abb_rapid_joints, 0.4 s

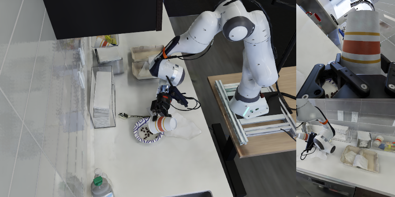R joints -3 22 -6 -136 99 93 -34, 518 189 289, 29 96 -2, 56 -15 82, 79. Camera 651 839 1284, -8 -63 -77, -99 12 0
MoveAbsJ [-2.6,21.5,-5.6,-136.4,99.2,92.8,-34.1], vmax, fine, tool0;
g_MoveTo 78.9;

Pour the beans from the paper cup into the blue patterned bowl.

MoveAbsJ [-3.5,24.5,-5.4,-133.1,99.7,91.2,-24.7], vmax, fine, tool0;
g_MoveTo 79.0;
